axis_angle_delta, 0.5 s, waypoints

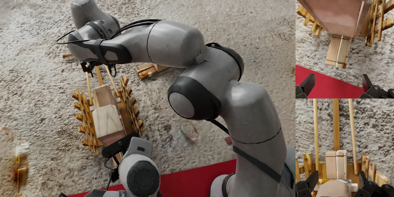R 671 -29 162, -10 4 -99, -13 -99 -2, 79. L 248 16 176, 32 4 -95, 9 -100 -2, 88. Camera 83 15 972, 42 -20 -89, -42 -91 0

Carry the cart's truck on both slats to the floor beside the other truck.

right position: 0.5 2.5 -8.5; rotation: -0.29 0.92 0.26 4.0; gripper: 7.9
left position: 2.4 2.2 -7.5; rotation: -0.06 -0.12 -0.99 11.3
